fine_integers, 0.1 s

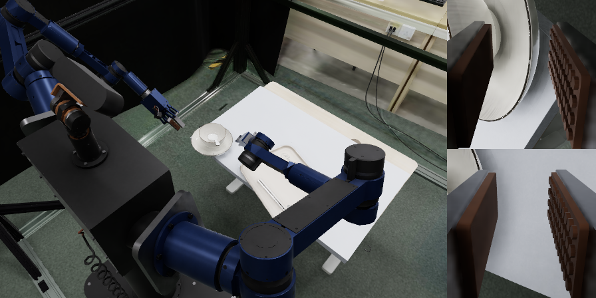R 500 40 103, 34 51 -79, 21 -86 -46, 22. L 398 317 95, 26 -68 -69, -33 61 -72, 24. Camera -160 -485 1104, 46 44 -77, 70 -72 0
50026,4001,10349,-25590,-1604,-5349,2168,39793,31672,9490,-6315,27233,-11880,2421

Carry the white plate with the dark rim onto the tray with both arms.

49791,4218,9648,-25589,-1597,-5314,2098,40644,31531,8559,-6265,27213,-11927,2599
